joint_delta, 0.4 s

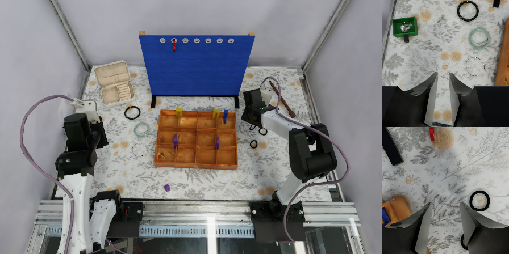R joints 16 99 58 -15 25 32, 394 -252 66, 61 -27 -74, -41 -91 -1, 42. L joints 7 41 50 -45 0 0, 227 344 228, 80 14 -58, 16 -99 -2, 18. Camera -176 25 981, 50 0 -87, 0 -100 0

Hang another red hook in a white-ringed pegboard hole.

R487543527631515415500 L500500500500500500501
